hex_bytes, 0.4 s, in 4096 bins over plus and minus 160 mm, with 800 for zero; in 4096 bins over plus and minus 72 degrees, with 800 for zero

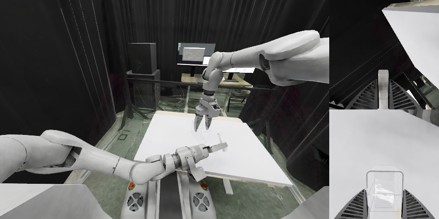R 237 464 560, 0 100 0, -97 0 -23, 71. L 282 420 383, 94 -1 34, -21 79 58, 20. Base. Camera 570, 0 50 87, 100 0 0

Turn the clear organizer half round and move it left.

7D49918427FA81662E8BB80B7F87F7804808308EF8800800800
